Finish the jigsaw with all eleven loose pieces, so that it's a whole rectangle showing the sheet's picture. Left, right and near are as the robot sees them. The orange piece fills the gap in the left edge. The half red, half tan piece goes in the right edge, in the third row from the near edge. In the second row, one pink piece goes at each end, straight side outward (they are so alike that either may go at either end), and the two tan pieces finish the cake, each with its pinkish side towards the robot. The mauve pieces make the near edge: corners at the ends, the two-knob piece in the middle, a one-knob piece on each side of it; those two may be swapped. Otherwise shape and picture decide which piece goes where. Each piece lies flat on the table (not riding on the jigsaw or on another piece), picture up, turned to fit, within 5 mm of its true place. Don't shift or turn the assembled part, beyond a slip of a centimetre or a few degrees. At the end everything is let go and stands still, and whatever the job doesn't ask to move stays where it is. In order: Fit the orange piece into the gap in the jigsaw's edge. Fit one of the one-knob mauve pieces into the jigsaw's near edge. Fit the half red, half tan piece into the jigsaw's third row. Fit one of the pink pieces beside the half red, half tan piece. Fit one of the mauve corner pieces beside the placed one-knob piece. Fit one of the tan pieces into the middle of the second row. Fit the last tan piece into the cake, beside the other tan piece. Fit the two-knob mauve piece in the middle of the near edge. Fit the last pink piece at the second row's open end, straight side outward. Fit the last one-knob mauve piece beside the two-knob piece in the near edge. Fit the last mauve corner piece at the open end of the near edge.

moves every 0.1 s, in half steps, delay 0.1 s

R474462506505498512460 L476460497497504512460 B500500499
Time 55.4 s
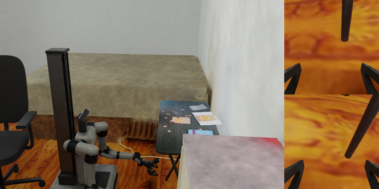C521 R530877615574565483497478403090e412824633 L535882758573568509494519402090e419825754

R449426515512494525460 L450422495494508526460
R441402514512492527460 L444396499494510528460
R436408506510494529475 L438404506496508530476
R436412510512494531492 L438408500494508530492
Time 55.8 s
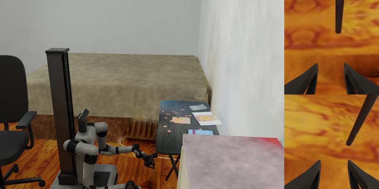C521 R519863618562578490503485401036e410823627 L526866756560580502487512402035e417823760

R443402511512494529500 L442402497494510528500
R451394513514492527500 L450396499494510528500
R476434503507496514500 L472438504497506516500
R467432488507490516500e503414420 L467430516497512518500e519412579
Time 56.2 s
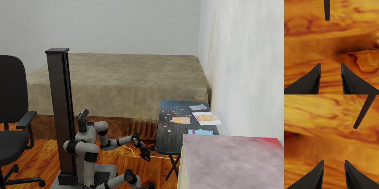C521 R509846623547588501510496401030e413817619 L516849753545589492479502402030e421817768

R475446479503494512500 L475450520501506514500
R493460478492508508500 L491470517507496510500
R490446493500500504500 L486450505500502506500
R486456507504498506500 L482454497502500508500
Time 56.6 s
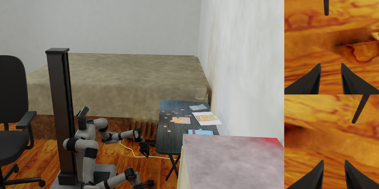C521 R505838621541591505514499401030e413805611 L513841755538592490476499403030e423805775

R492470498496506508500 L490468505506498504500
R488448497500498506500 L486446503502502504500
R484458507504498508500 L482454497500498508500
R492468494494508508500 L492468504504496504500
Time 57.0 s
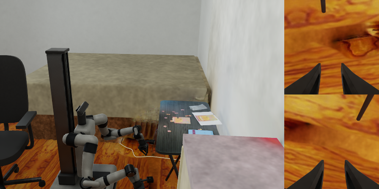C521 R502831622537592508515502401030e412795611 L511833754535593489475498403030e422795776

R498442494498502500500 L494442504502500502500
R492452506500500502500 L490452499502500504500
R494468500496506506500 L494468504
R494446496498502502500 L492442504
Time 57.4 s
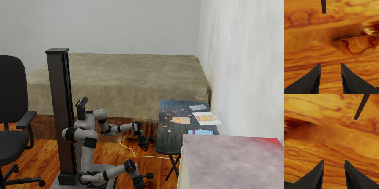C521 R502823622537593506514501401030e412785611 L510825755535593490476499403030e422786775

R492452506500504506500 L490452501
R498424496500496498500 L496424504500502500500
R500442494498502500500 L498442500502500502500
R498464500496506504500 L496466504
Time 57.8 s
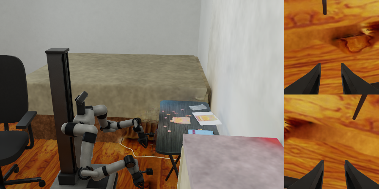C521 R501814622536593507514501401030e411776611 L509816755534593490476498403030e421776775

R500442500500500502500 L496440502
R494450504498504506500 L494450502e498444494
R500426492500498500500 L496420504502498502500
R502440496498502500500 L496442498
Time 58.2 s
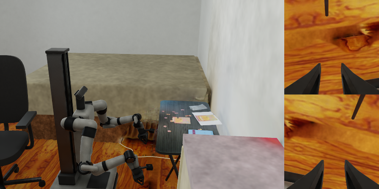C521 R500806622534594507514502401030e411766612 L509807755534594491476499403030e422767775

R500464498494506504500 L496466502
R502440496498500500500 L496442504
R498446506500502504500 L494448502
R502422494500498500500 L498420504502500504500
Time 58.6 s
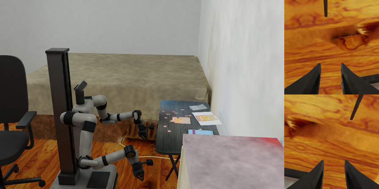C521 R500797622534594506514501401030e411757612 L509798755533594491477499403030e422757775

R502440498500502500500 L498442500
R502462496494506502500 L498464502
R502440494498502500500 L494444504
R496448502500502504500 L492452502
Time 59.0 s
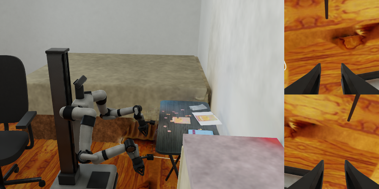C521 R501787622534594505513501401030e412747612 L510789755532594491476499403030e423746775

R500424494500498500500 L498420504
R502440496496504502500 L498440500
R504422492498498500500 L498420504502504500500
R504438496498500500500 L498440502504498502500
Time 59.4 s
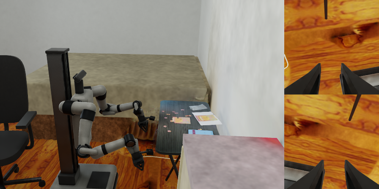C521 R500777623533594507514502401030e412736612 L509778755532594490476498403030e422736775

R502460496494506504500 L496466504
R500442496498502500500 L494442502
R496448506500504504500 L492452502
R502422496500496500500 L498422506500504502500
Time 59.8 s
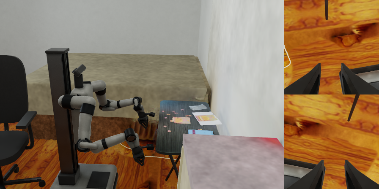C521 R500768623532594506514502401030e412726612 L509769754531594491476498403030e422726775

R502442494498502500500 L498440504502500504500
R502462494494506502500 L498464502
R502440498498500500500 L494444500
R496450504500502506500 L492452500
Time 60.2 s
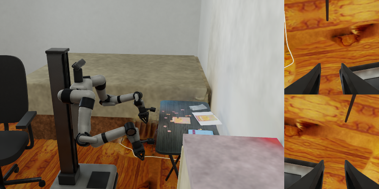C521 R501758622532595505513501401030e412716612 L510760755530595491476498403030e423715775

R500424496502498500500 L498418504
R502442498498502500500 L498440502
R502462498494504502500 L496466504
R504438496498500500500 L496442504504498504500
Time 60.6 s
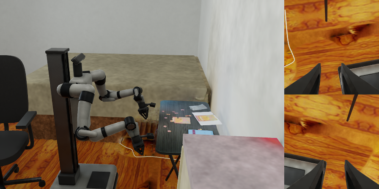C521 R500749622531595505513501401030e412706612 L510749754531595491476498403030e423706775

R500446504500502504500 L494450502
R502422494500498500500 L498418504
R502438498496504502500 L498440500
R502462496494506502500 L498466504
